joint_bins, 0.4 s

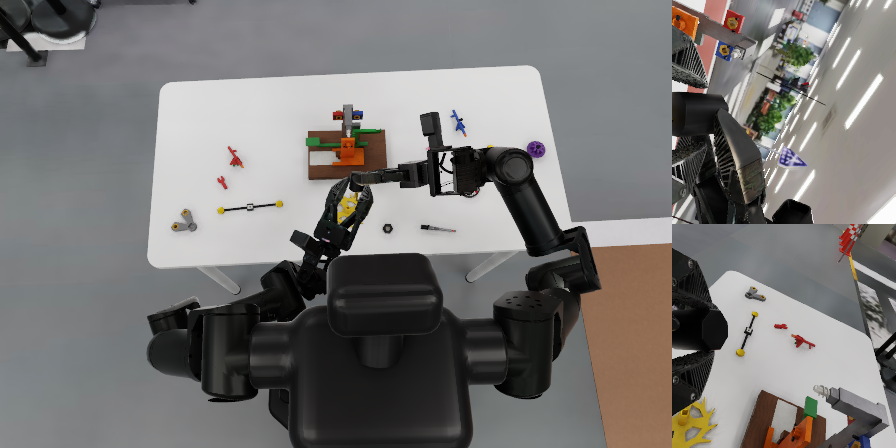R joints -31 -37 22 -107 -121 68 -31, 410 0 238, 18 83 -53, 44 -55 -71, 36. L joints -10 43 -69 -115 34 -35 36, 402 5 232, 90 -42 15, -44 -80 41, 49. Camera -24 57 1250, 30 0 -95, -2 -100 -1

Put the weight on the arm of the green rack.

128 128 128 128 128 128 128 0 128 128 128 129 127 127 128 0
